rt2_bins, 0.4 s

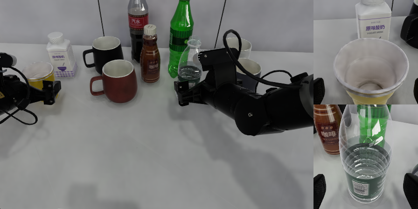R 410 -119 79, 86 31 -40, 34 -94 1, 88. L 411 274 61, 91 -7 -41, -8 -100 -1, 100. Camera 0 -28 398, 72 0 -70, 2 -100 2

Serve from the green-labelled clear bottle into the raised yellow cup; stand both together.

0 140 133 122 128 128 127 31 134 128 124 128 128 128 0
